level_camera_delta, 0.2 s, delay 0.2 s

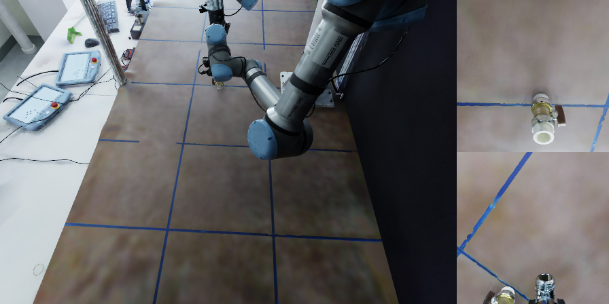R -40 812 1219, 10 99 -14, 82 0 57, 24. L -38 827 1036, 2 88 47, -100 0 3, 62. Camera 999, 0 83 56, 100 -1 0

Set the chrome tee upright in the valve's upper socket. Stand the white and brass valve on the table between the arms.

R495512389500500500476 L515427392521483501499
